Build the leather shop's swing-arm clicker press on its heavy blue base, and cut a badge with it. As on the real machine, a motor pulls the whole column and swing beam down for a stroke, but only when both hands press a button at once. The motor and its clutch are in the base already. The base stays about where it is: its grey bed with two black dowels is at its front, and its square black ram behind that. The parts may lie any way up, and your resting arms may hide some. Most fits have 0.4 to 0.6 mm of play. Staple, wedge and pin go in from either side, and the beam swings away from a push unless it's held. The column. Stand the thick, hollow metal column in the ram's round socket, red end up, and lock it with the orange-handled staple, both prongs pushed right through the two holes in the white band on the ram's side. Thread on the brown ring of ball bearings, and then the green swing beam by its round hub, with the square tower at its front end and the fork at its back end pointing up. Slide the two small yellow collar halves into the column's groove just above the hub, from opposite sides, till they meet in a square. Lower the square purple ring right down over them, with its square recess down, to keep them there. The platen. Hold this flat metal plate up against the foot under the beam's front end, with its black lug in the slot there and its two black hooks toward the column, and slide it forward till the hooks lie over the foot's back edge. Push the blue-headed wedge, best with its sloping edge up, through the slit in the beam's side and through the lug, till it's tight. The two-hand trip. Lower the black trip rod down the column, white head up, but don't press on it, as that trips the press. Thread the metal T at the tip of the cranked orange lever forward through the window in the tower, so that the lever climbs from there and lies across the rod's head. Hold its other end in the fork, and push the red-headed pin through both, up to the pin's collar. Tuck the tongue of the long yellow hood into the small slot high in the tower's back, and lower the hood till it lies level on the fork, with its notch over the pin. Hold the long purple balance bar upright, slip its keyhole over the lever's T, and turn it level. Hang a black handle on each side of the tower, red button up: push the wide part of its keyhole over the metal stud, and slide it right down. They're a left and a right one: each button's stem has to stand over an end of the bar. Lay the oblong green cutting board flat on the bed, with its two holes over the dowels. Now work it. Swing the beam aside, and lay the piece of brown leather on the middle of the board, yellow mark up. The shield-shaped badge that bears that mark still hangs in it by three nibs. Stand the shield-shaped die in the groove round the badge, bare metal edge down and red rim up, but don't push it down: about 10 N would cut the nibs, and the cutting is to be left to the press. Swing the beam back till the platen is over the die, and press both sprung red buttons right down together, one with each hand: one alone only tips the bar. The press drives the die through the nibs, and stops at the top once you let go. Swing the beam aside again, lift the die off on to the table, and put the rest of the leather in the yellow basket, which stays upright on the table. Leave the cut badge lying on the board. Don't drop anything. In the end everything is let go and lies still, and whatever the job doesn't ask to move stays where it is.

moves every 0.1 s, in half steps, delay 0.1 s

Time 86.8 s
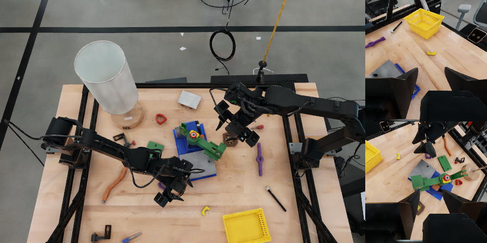C566 R534713332448584481431472567045 L505746286560571463442507419052

R550494473512520519500 L550530463495508504500
R542498476510516517500 L540526470495506504500
R537498480508512517500 L528518477497506502500
R535500484504510515500 L521512484497504502500
R530498483501508514500 L518510487
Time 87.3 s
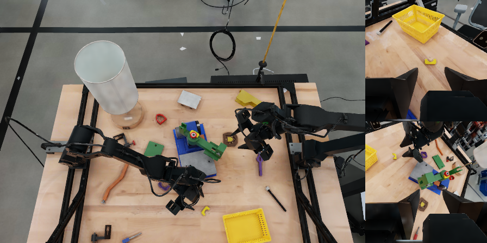C566 R545712326435576497446457572045 L515753279556571457437503422052

R523498488501508512500 L513508488
R516500491502506509500 L510506493498502501500
R512500493500504507500 L505502496
R512500493499502506500
R511498494499502506500
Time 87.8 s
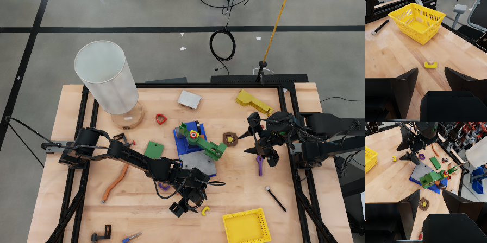C566 R549712323429570500453452574045 L517755277555571456436501423052

R509500496499502506500
R509500496499502506500
R508500494499502506500
R508500494499502506500
R506500498
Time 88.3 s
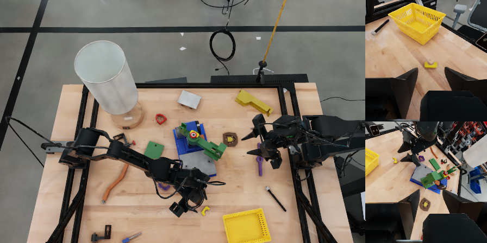C566 R552712322426567501456451575045 L517755277555571456436501423052

hold
hold
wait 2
L508512491
L515522484
L514520485
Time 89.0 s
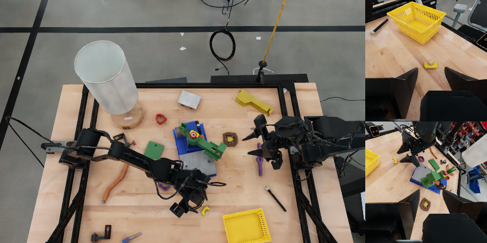C566 R552712322425566501457450576045 L518756276554571456436501423052

L512512489
L513510490
L513512490
L508510491
L505506494
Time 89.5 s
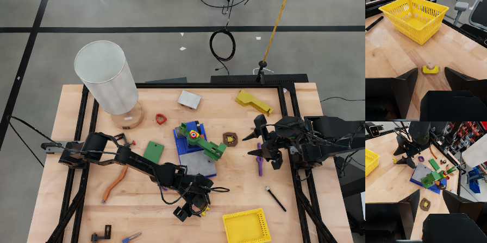C566 R552712322425566501457450576045 L521760273554571456436501423052

L505504496
L506504495
L506508495
L506506495
L506502495
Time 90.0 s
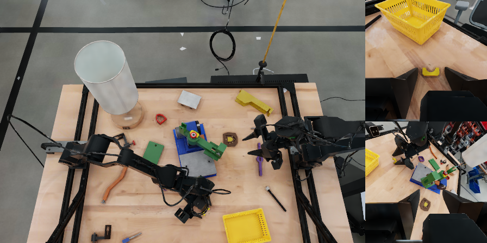C566 R552712322425566501457450576045 L522762272554571456436501423052

L504500495
hold
hold
hold
hold
L500498500498500501460
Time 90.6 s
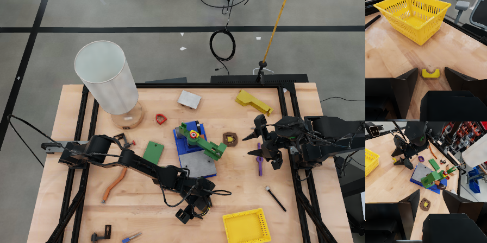C566 R552712322425566501457450576045 L523762272554571456436501423052

L498502501498500501460
L500500500500500500460
L500502500500500500466
L501500502500500500466
L500500500500500500466
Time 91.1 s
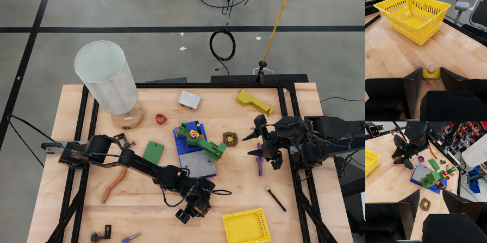C566 R552712322425566501457450576045 L523762271554571455436500423035

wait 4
L497482500
L498460501
L496450515501488504490
L494450529500476510490
L490464540501468514490
L489474546501464514490
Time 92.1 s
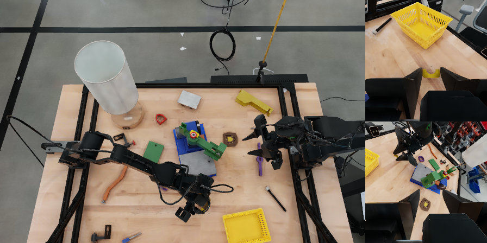C566 R552712322425566501457450576045 L521753275555574461445498417035

L489476546501462512490
L487478547501462512490
L487478547501462512490
L487478547501464512490
L489478546502462509490
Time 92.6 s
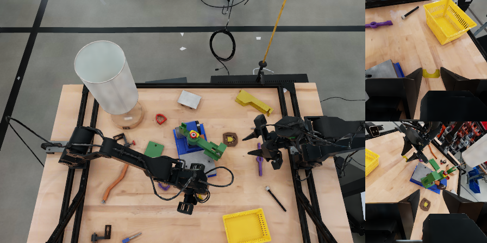C566 R552712322425566501457450576045 L518748287556581481474495403035

L489478546502462506490
L487478547502462506490
L489474548504462505490
L489474548502460503490
L486476548504460502490
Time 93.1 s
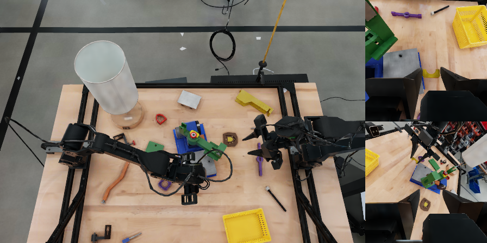C566 R552712322425566501457450576045 L515742299554584502508497400035

L487476550504460502490
L489474548504462499490
L487476550504462499490
L487476550505462496490
L487474550506460495490
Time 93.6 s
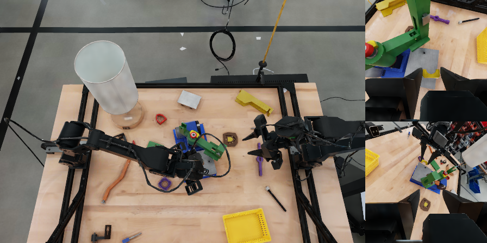C566 R552712322425566501457450576045 L511736311550584523540501409035

L486474548506462495490
L486474548508462494490
L485474551508462491490
L487472550509462488490
L487476547507466490490
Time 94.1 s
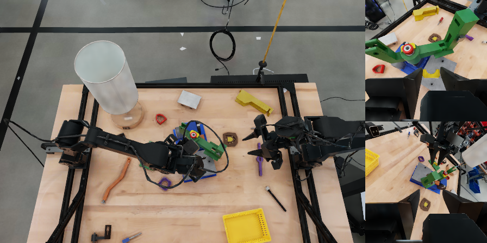C566 R552712322425566501457450576045 L507730323543578545568504427035

L493484530505478494490
L494486525505482494490
L494486525505482494490
L494488525505482494490
L496490518504488495490
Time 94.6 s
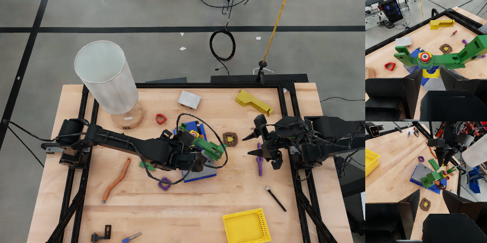C566 R552712322425566501457450576045 L505726331538573557582502443035

L500498513503494498490
L502506509
L503508510500496500490
L503506508
L503506508
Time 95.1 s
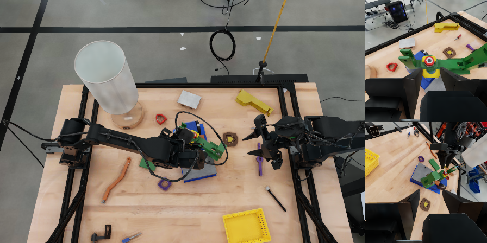C566 R552712322425566501457450576045 L505726334536572560585502447035

L502504509502498499490
L502506509
L502504506
hold
hold
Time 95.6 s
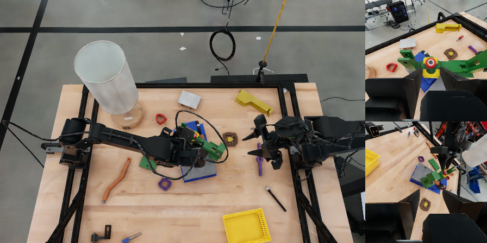C566 R552712322425566501457450576045 L505728336535571561586502448035

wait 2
L501502502
L501506502
L502508503
L502508503
L501506502
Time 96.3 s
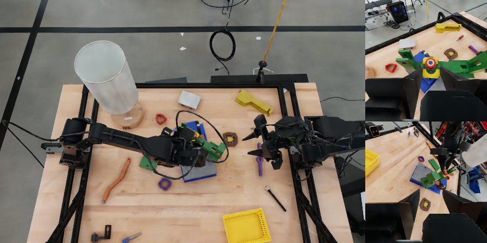C566 R552712322425566501457450576045 L506729336535571561585502448035

hold
hold
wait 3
L499502498
hold
hold
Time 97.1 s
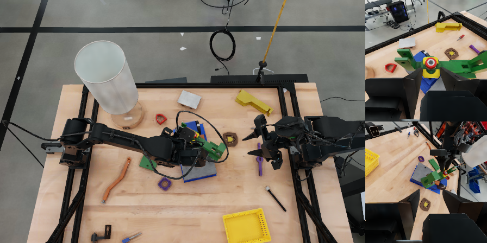C566 R552712322425566501457450576045 L505729336535571561585502448035

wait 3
L501502502
L504506505500498500490
L506504508
L506502508
L506500508
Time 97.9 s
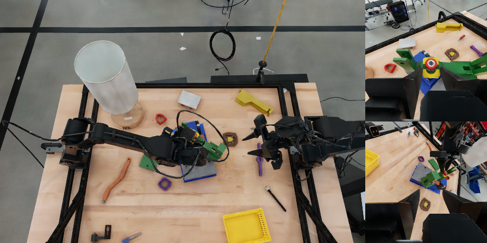C566 R552712322425566501457450576045 L506730337535571561586502449035

L506502508
L506500508
L506500508
L502502503
hold
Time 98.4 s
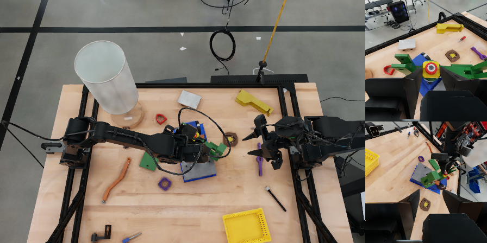C566 R552712322425566501457450576045 L507730339535571561586502449035

hold
hold
L500500500500500500514
L500500500500500500511
L500500500500500500509
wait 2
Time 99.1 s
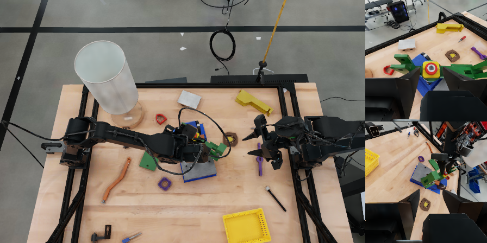C566 R552712322425566501457450576045 L507730339535571561586502449045

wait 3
L493488488
L485474476
L473482458496500501500
L464498445493502500500
L472504459494502502500
L473518460494502502500
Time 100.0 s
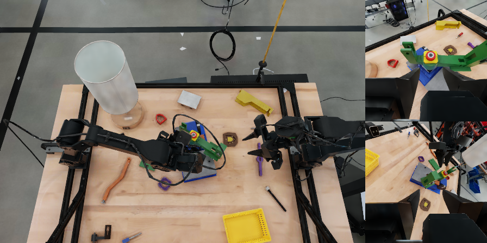C566 R552712322425566501457450576045 L502728330535573559585501448045

L469530458491502502500
L463540448490504503500
L479522466492502503500
L478522467494502502500
L472530459492502503500
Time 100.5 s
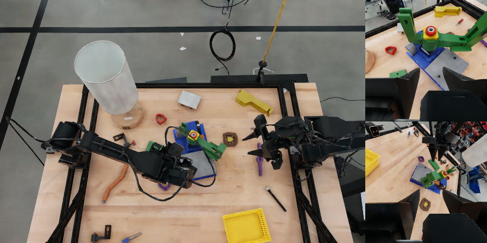C566 R552712322425566501457450576045 L495734321534577554584500446045

L463542448491504504500
L479524468494502502500
L477524470494502502500
L472530459492502503500
L463540448492504506500
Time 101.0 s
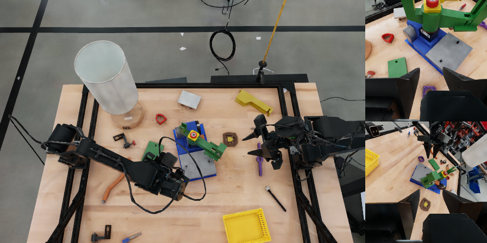C566 R552712322425566501457450576045 L488741311533581548583499444045

L479524468494502505500
L480522473495502504500
L479524468495502504500
L476526465495504504500
L482520473
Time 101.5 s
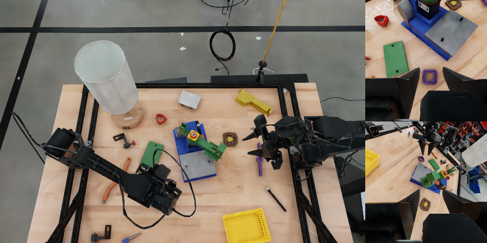C566 R552712322425566501457450576045 L481748301531585543582500442045

L487514482497500502500
L489510486
L490510487497500502500
L492510489
L494508489
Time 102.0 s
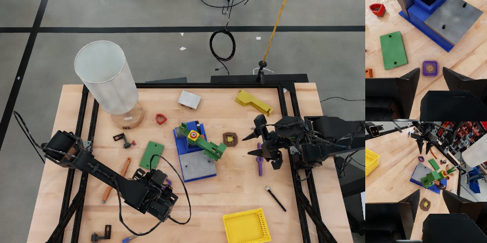C566 R552712322425566501457450576045 L478752297529586541581500442045

L494506492
L494506492498502501500
L495506494
L495506494
L498502494
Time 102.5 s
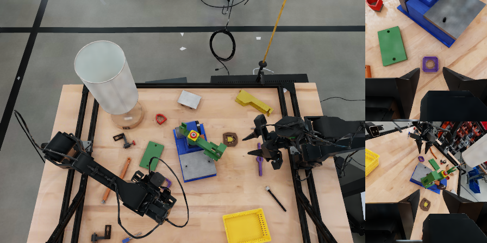C566 R552712322425566501457450576045 L477753295529587540581500441045

L499502496
hold
hold
hold
L505514506500500500516
L510524513500500500516
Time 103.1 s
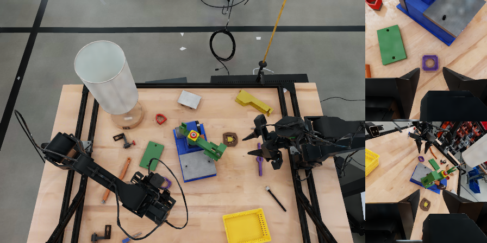C566 R552712322425566501457450576045 L477754295529587540581500441048

L508524514501500502510
L507518510
L507518510
L506516508
L505512506
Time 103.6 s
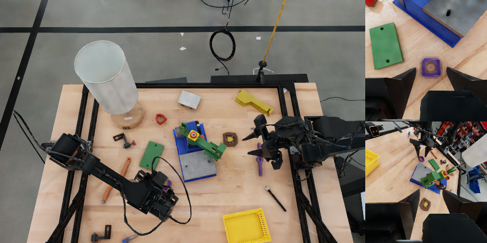C566 R552712322425566501457450576045 L478759298529587540581500442061

L504508505
L502508503
L504508505
L504510505
L504510505
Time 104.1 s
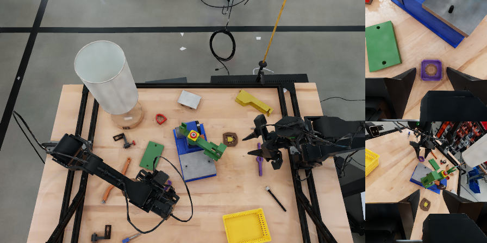C566 R552712322425566501457450576045 L479761299529587540581500441061

L502506503
hold
hold
hold
hold
L499502498500500500460
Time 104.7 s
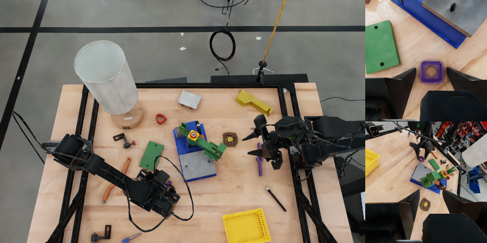C566 R552712322425566501457450576045 L480763299529587540581500441061

L500500500499500498460
L500500500500500500460
L500500500500498500460
L500500500500498500460
L502500499500500500460
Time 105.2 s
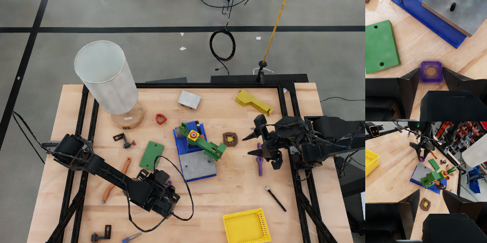C566 R552712322425566501457450576045 L480763299529587540581500442043

hold
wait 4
R477498490496506508512 L500480500
R456496481490510517512 L498460501
R441496471484516525507 L503446500495496486490
R436492471480518527500 L506444501489492476490
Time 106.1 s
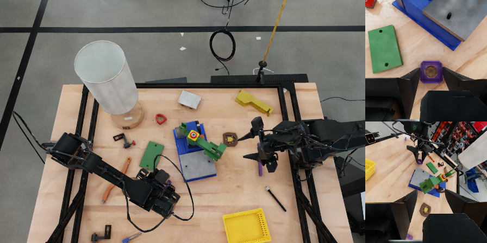C566 R546711319420560502465451580056 L480758299529587540581500442043

R436494468478518527500 L507452502486488468490
R438494471476520525500 L507458502485488466490
R444496472474520525500 L507464502485488466490
R445496473474520525500 L508464501484488465490
R446496475472518523500 L508466501482488466490
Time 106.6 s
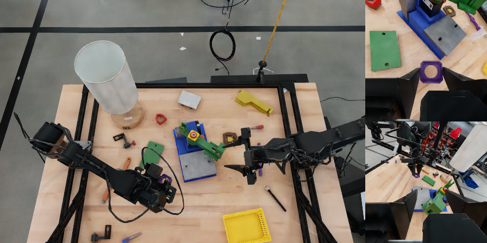C566 R531710311409542506489463592056 L482747299549581534582471451043

R449494475472518523500 L507466500482488466490
R452496476472516523500 L507464502482488466490
R453494477471516524500 L507464502480488467490
R453494480470516523500 L507464502479488468490
R453494477468516521500 L507466502479488468490
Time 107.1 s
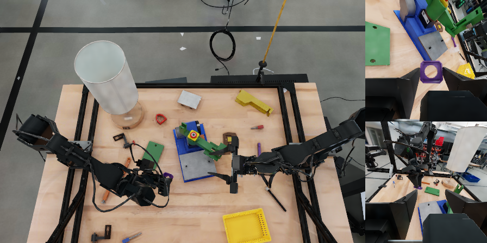C566 R518708305404525511508487599056 L484739299568568528573441466043

R455494476468516521500 L507464502479488468490
R456494478470516523500 L506464501479490468490
R457496479470516523500 L506466501479490468490
R457496479470514523500 L506466501479490468490
R460496483470512520500 L507466502477490470490
